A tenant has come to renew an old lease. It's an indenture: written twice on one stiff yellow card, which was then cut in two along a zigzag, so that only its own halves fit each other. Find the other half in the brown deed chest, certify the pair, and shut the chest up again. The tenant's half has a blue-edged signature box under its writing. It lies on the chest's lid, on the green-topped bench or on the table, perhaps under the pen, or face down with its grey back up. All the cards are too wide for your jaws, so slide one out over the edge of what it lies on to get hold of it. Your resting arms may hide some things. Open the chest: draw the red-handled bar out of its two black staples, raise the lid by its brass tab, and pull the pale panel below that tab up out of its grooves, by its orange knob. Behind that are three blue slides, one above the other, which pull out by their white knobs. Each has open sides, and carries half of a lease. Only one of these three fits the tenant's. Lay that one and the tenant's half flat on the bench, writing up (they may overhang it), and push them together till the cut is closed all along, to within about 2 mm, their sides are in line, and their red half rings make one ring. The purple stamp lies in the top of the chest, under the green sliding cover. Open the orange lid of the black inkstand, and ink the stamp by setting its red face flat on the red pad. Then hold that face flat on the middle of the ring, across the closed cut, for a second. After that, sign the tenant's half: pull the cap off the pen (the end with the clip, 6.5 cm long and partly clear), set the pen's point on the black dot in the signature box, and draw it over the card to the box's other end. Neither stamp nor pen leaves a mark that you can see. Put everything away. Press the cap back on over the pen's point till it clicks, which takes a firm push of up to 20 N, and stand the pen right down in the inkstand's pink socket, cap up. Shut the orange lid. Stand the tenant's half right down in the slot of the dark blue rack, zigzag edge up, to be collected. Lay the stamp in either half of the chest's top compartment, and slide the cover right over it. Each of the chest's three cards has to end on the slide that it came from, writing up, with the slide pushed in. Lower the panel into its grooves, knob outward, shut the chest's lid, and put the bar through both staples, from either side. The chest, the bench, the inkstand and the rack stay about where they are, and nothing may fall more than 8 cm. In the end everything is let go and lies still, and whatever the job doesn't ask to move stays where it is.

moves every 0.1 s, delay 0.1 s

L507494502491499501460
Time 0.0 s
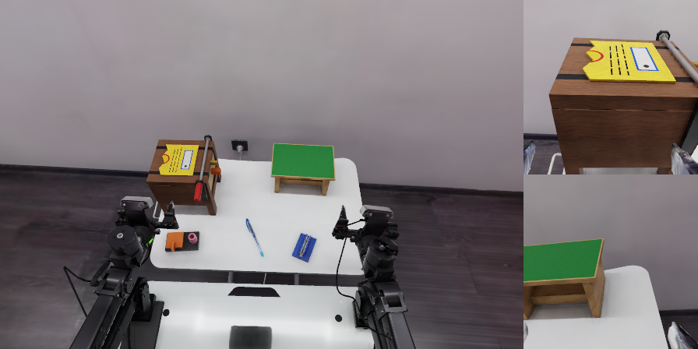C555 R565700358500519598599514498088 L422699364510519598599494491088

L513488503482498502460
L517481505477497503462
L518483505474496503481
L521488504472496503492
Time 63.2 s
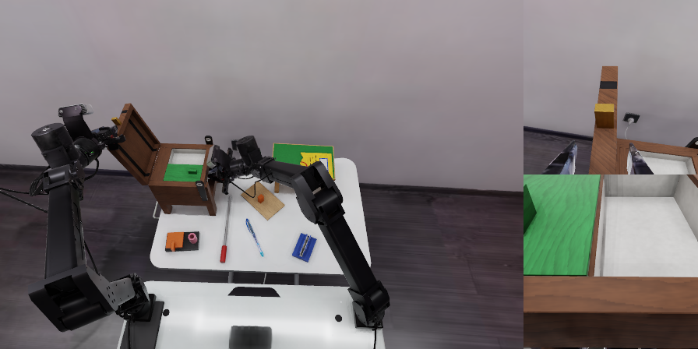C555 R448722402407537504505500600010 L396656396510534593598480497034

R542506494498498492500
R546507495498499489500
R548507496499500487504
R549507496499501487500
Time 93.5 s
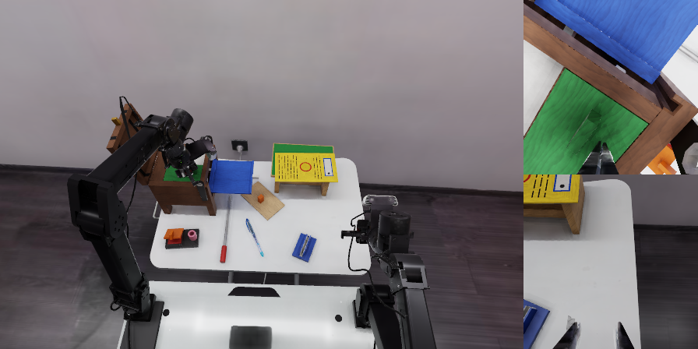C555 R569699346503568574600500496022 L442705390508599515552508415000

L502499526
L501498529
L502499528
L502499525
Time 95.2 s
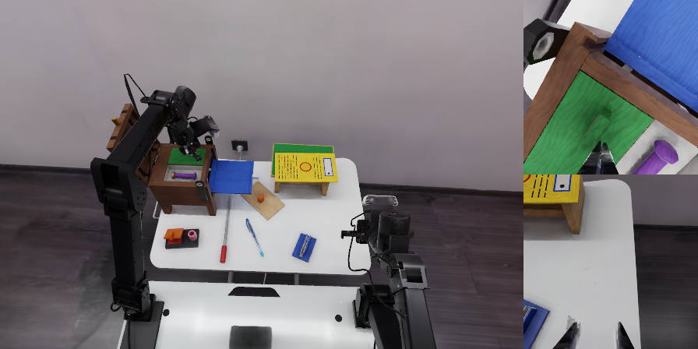C555 R569699346503568574600500496022 L442701407508599515551509414000

L502498499
L502498499
L502498499
L502499499
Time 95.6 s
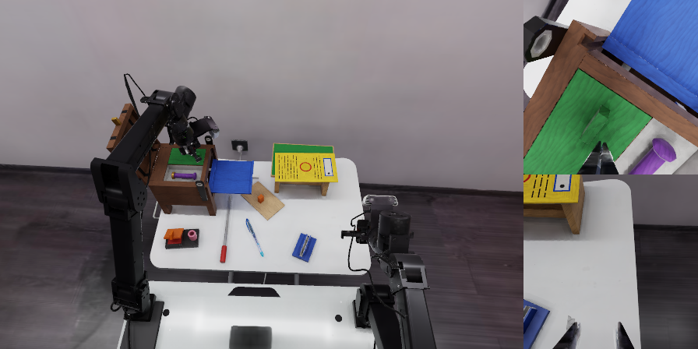C555 R569699346503568574600500496022 L442701407508599514551508415000

L501499499
hold
hold
hold
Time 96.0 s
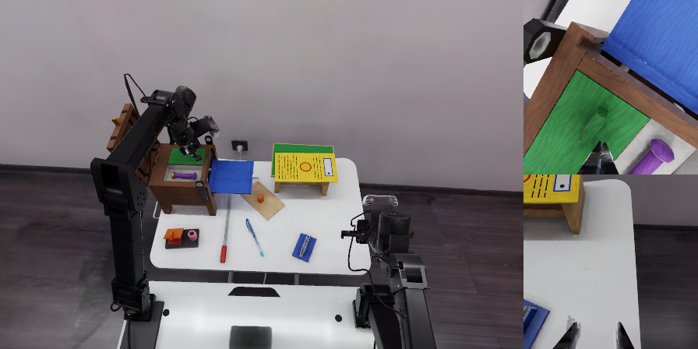C555 R569699346503568574600500496022 L443700407508599514551508415000

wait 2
L495494489500510503524
L490488477500520507524
L487483469502531509517
L487484467503537510500
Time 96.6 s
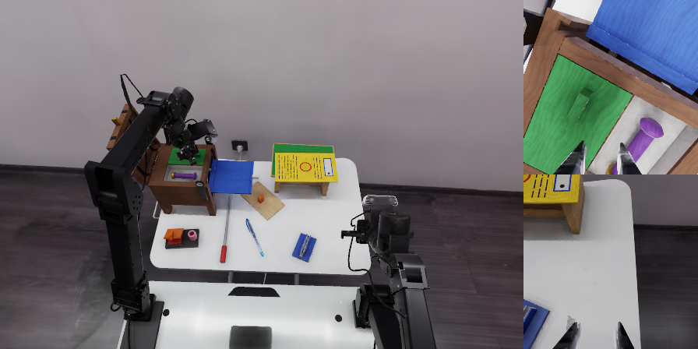C555 R569699346503568574600500496022 L441697401507599513539510408023

L489490468504540511500
L489495469505541511500
L489503469505542511500
L488508468504542511500
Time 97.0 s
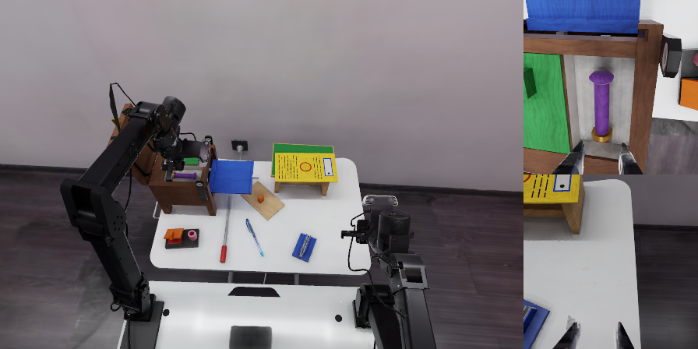C555 R569699346503568574600500496022 L436694387503599515491516402023

L488516467504542512500
L488522467504541512500
L488530467504541511500
L488534468503541511500
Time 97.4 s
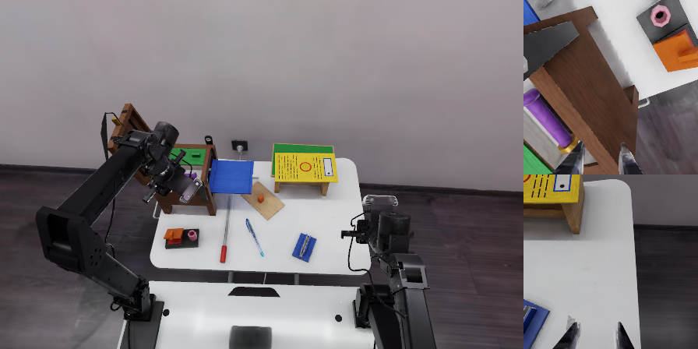C555 R569699346503568574600500496022 L431700372499598519443515419023

L489542468503542511500
L489547468504542511500
L491549471504539510500
L493549474504536509500
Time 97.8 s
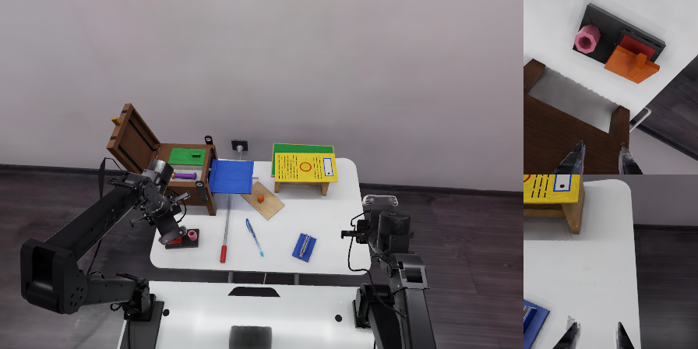C555 R569699346503568574600500496022 L426717357499598522410508457023

L494542479502529507500
L494534482501523506500
L497518492501513504500
L498507499501506502500
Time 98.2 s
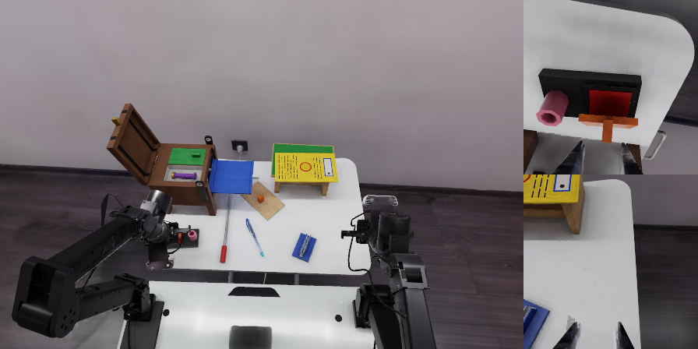C555 R569699346503568574600500496022 L424731348499597523401502489023

L499501503
hold
hold
hold
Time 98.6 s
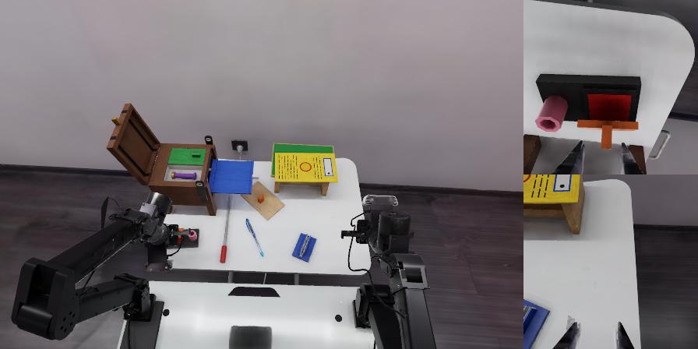C555 R569699346503568574600500496022 L424732348500597525400502492023

L499509506500501500500
L500516512502502500500
L500521511
L500522508
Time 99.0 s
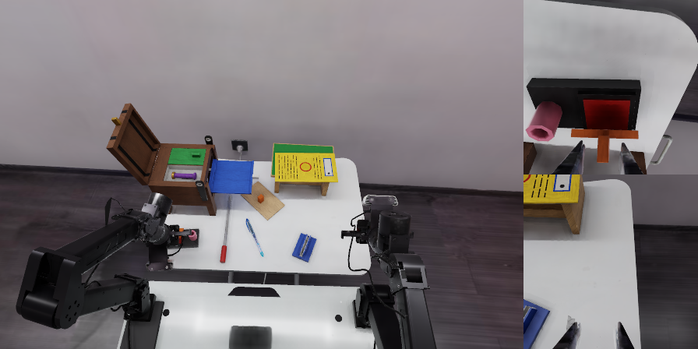C555 R569699346503568574600500496022 L423736350499597525400501493023

L499523504
L500522504501499500500
L500508505499500500500
L499494507498500500500
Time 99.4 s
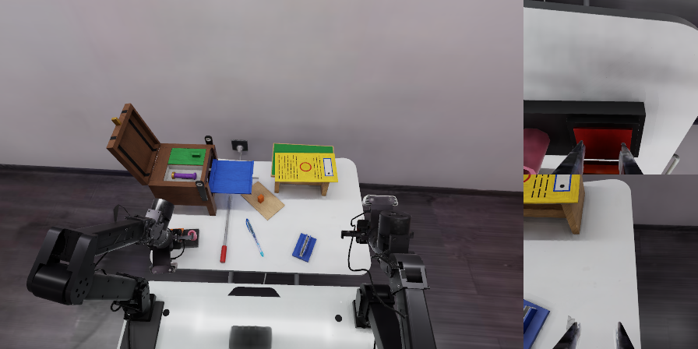C555 R569699346503568574600500496022 L423745351499597525400501494023

L499486511
L498485513
L498489516
L498492518
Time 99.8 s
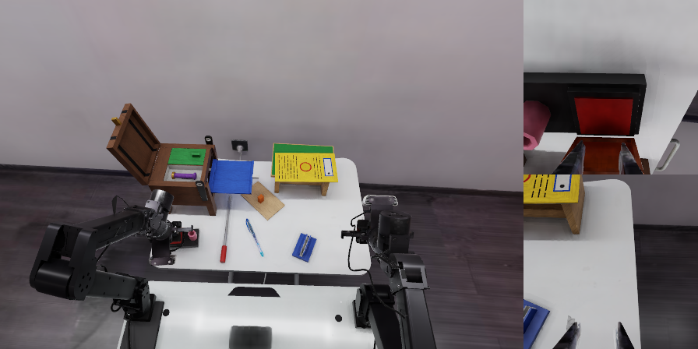C555 R569699346503568574600500496022 L423740356499597524400501493023

L499495523501501500500
L500495527502501500500
L499498518
L499499507501499500500
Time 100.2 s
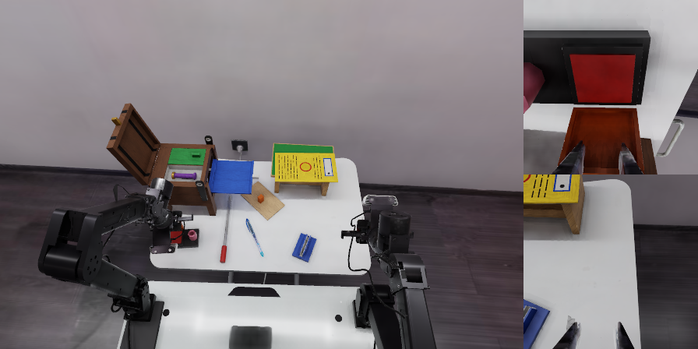C555 R569699346503568574600500496022 L422738364499597525400501494023

hold
hold
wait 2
L499497491499499501500
L499493482498499501500
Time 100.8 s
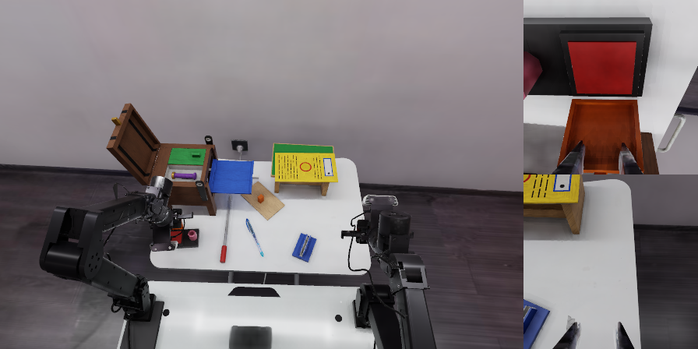C555 R569699346503568574600500496022 L422738365499597525400501494023

L500485481
L500479486
L500470499498491501505
L501464510498482501505
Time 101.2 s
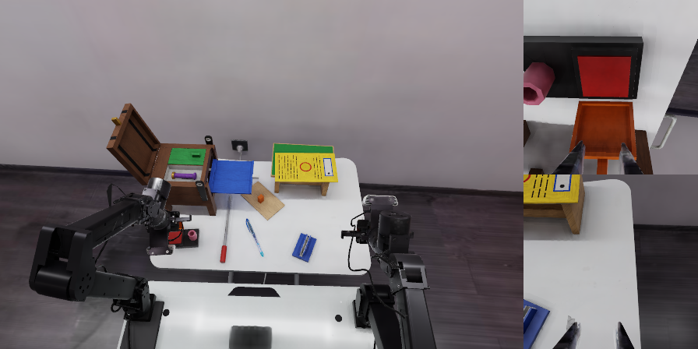C555 R569699346503568574600500496022 L422732360499597524400500492024

L504457518499471500500
L506454520498465500500
L507456522497461499500
L506461521497459499500
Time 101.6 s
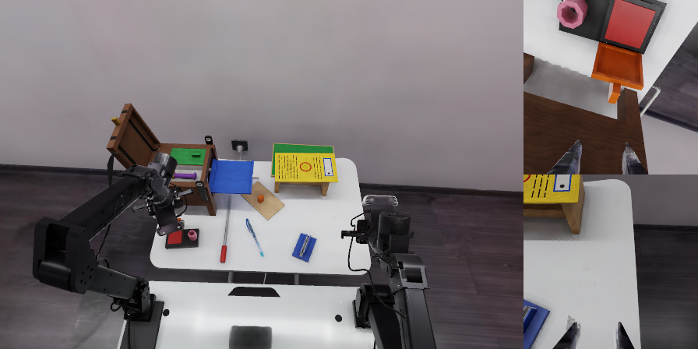C555 R569699346503568574600500496022 L425715369491597522409501460028

L506470520497459499500
L507475520498459499500
L509484520497459498500
L511489521497459497500
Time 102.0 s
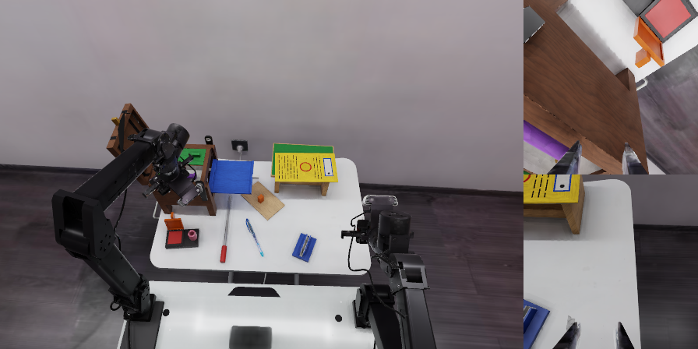C555 R569699346503568574600500496022 L429704379484598513439501421028

L511497520497461497500
L512502518497463497500
L509505516498470498500
L506506516500475499500
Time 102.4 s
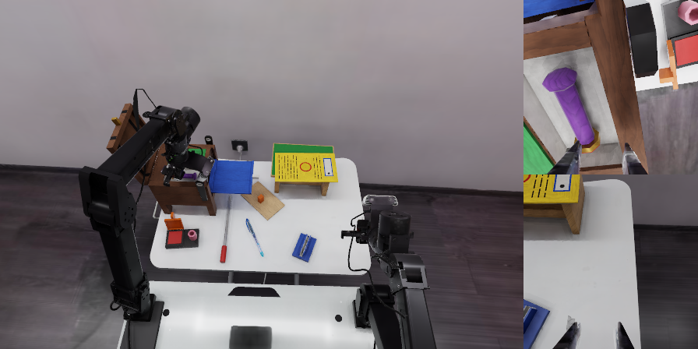C555 R569699346503568574600500496022 L433703388483599503481500402028

L502503509501486500500
L501500502500494500500
hold
hold
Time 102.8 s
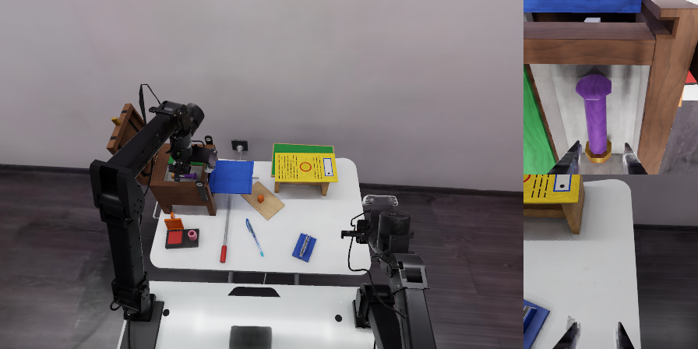C555 R569699346503568574600500496022 L435704392483599501496500400028

hold
hold
L501509504501500500500
L502518509502501499500
